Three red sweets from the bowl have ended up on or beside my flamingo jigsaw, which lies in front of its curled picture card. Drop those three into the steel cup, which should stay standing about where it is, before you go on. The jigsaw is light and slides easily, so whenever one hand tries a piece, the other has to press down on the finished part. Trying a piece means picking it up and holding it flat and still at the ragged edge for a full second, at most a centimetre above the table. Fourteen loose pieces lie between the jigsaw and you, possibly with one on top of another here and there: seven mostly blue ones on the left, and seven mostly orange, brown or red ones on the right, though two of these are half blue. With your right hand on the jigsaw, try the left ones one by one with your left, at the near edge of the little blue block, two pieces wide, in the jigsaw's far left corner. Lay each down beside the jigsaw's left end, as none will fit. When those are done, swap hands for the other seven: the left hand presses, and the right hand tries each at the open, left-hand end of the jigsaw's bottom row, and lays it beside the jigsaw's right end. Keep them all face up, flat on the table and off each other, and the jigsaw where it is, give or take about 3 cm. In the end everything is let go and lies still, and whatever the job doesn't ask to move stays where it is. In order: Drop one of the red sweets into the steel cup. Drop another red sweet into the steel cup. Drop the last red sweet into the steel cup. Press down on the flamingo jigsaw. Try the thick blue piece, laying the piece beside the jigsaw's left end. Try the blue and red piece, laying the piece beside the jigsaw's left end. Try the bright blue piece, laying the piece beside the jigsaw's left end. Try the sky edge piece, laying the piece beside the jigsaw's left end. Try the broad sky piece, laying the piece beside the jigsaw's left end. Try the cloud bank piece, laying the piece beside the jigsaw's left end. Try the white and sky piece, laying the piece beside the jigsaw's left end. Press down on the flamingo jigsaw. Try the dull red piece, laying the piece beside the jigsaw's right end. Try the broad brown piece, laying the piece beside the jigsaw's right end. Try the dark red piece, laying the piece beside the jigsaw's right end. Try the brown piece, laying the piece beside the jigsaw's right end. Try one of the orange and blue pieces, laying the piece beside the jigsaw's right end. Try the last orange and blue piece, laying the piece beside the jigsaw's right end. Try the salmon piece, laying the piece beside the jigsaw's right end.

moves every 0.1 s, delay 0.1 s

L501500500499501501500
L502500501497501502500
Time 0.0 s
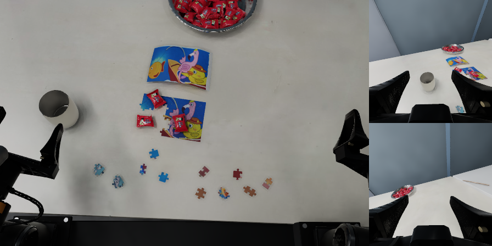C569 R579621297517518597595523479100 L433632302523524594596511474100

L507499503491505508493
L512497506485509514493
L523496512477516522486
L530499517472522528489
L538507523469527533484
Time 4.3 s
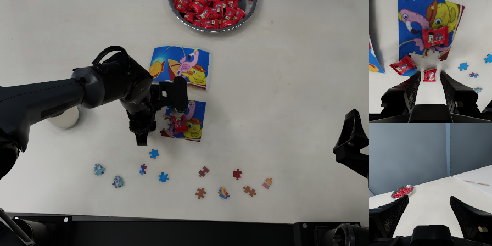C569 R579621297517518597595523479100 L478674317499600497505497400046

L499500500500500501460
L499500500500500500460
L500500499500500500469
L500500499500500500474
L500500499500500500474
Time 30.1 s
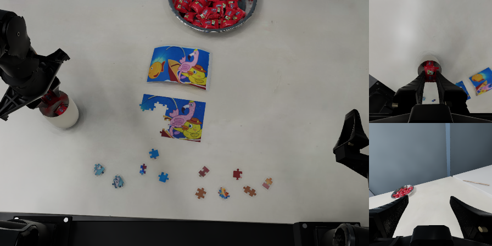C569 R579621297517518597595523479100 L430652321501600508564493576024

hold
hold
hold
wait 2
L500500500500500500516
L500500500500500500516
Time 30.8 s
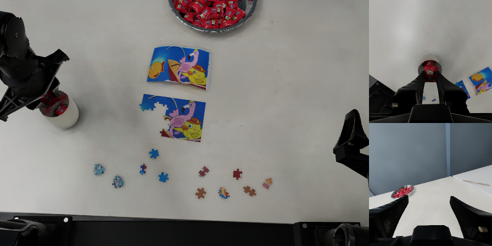C569 R579621297517518597595523479100 L430652321501600509564492576025

L500500500500500500513
hold
hold
hold
hold
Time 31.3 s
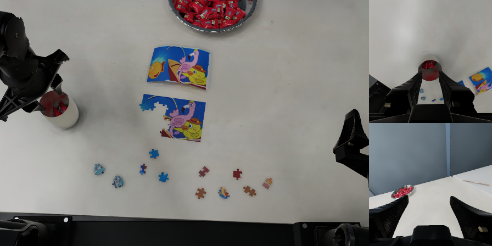C569 R579621297517518597595523479100 L430652321501600509564492576039

R500499501 L503500499
R500499501499500499500 L505500498500502500500
R500496505498499497475 L521500492499506501500
R500493509496498494475 L536500486498511501500
R498487516495495491463 L558500476497517502500
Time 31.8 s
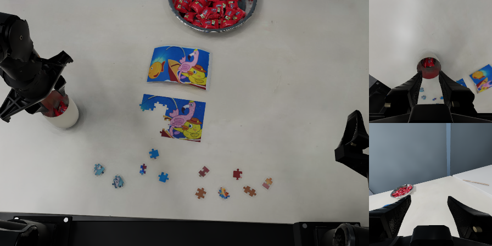C569 R580621297517521596595521479082 L434652319502600509568492573039

R495482522494493488474 L570500469496521502500
R490482529494490486462 L578503463495524503500
R487484534493488484474 L580506461495525503500
R480489538494485484462 L576518465495523503500
R475493541494484484474 L572528469495521503500
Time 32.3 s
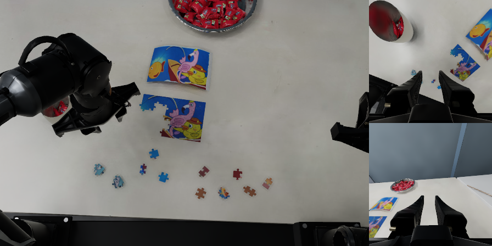C569 R575617309507531595600503491012 L467654305502600504590497543039

R468499542494481485489 L555535477496515502500
R463504543494479486500 L541537485497511501500
R456511541495477487500 L524527493499505500500
R451517539494475489500 L513517498
R444526534493472491500 L507508499
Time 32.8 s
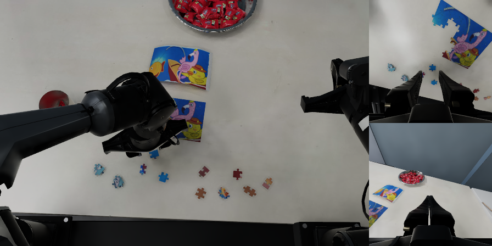C569 R562620324490541591597485517000 L482667298500600499596500529039

R438532529492471493500 L503505499
R434540521491470494500 L502503498
R432545515490470495500 L501503498
R431552505489470497500 L501503498
R431557496487469497500 L501503498
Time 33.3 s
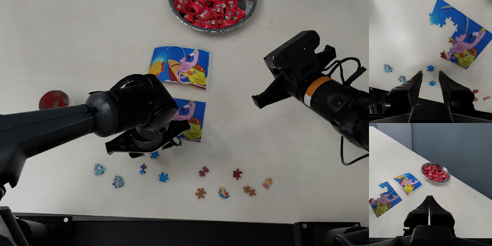C569 R538637334461556573580481557000 L483667299501600499596499529039

R435561484486469498500 L501502498
R438563476485469499500
R450555473486474500500
R460546473488479500500
R475529480492486500500
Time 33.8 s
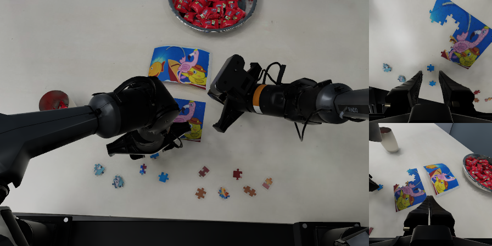C569 R513663327440570539549495587000 L483668298500600499596500529039

R485516488495492501500
R493506494498496501500
R496502498
R497500498
R497500499
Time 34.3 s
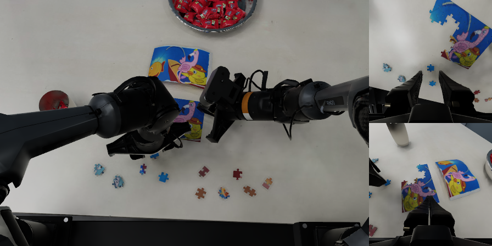C569 R509669323436572529541500591000 L483668298500600499596500529039

R497500499
R497500499
R498500499
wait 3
R499501500 L499502500500501500500
R499502500 L499503500
R497505500 L499510500500502500500
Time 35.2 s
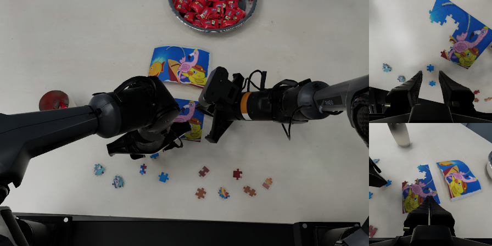C569 R508669323436571528540500591000 L483668298500600499596500529039

R496508500 L498517499499503500500
R495513501 L497522499
R496515502 L496524498
R498514502 L496518499
R499512502 L496512499
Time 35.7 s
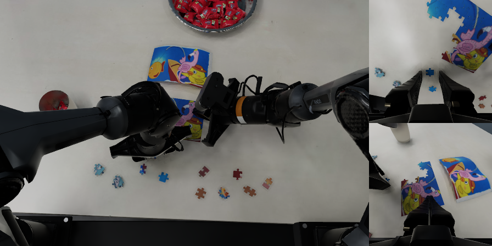C569 R506674322436572527540501592000 L483674298500600499596500528039

R500509502 L496507499
R502509501 L496505498
R504509500 L494505498
R505509500499501497500 L494505498
R505509500499501497500 L494505498
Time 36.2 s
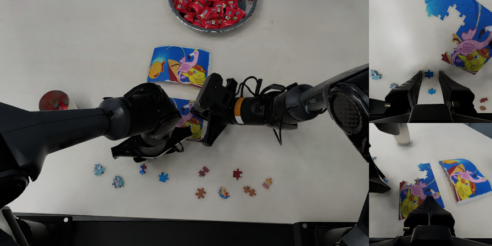C569 R505674323434569528540500592000 L484675298501600499596500528039

R505509500499501497500 L495505498
R505509500499501497500 L495505498
R505509499498501497500 L495504497
R505509499498501497500 L495504497
R505509499498502497500 L495504498
R505509499498501497500 L495504497
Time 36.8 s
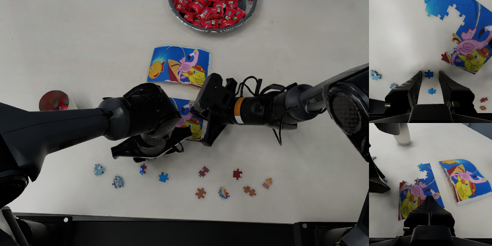C569 R505674323433569528539500592000 L484675298501600499596499527039

R505509499498501497500 L496504498
R505509499498502497500 L496504498
R505509499498501497500 L496504498
R505509499498501497500 L496504498
R505509499498502497500 L496504498
R505508498498501497500 L496503498499500502461
R505507498498501497500 L496502498499500502461
R506506499498502497500 L497498498500500501476
R505505498498501497500 L497495498499500501483
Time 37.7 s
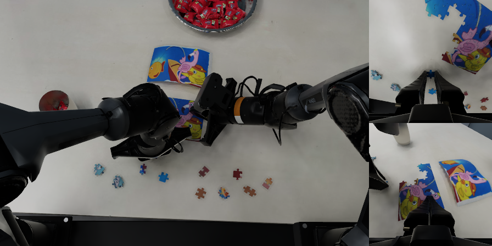C569 R505674323433569529539500592000 L484675298501600499596500527018

R505505498499501497500 L496486499499501501483
R505505498499501497500 L497476500500501501483
R505505499499501497500 L494474509500508501490
R505505499499501497500 L494475520501515500490
R505505498499501497500 L492481541501524499490
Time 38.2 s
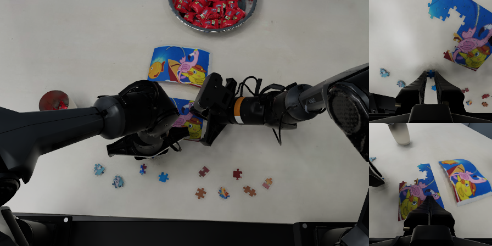C569 R505674323433569529540501592000 L482672298499600497597502522018

R505505498499501497500 L489485557501529499490
R505504499 L489492560501527500490
R505504499 L490497554501522500490
R504504499 L494505536501513500490
R504504499 L497510521501507500490
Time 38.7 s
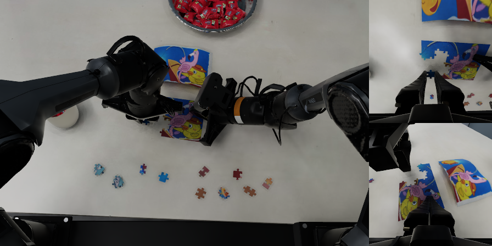C569 R505674323433569529540500592000 L478672318500600497599500489018

R505504499 L500508512502503500490
R505504499 L503504509503502499490
R505504499 L503498507
R504504499 L502496506
R504504499 L501496505
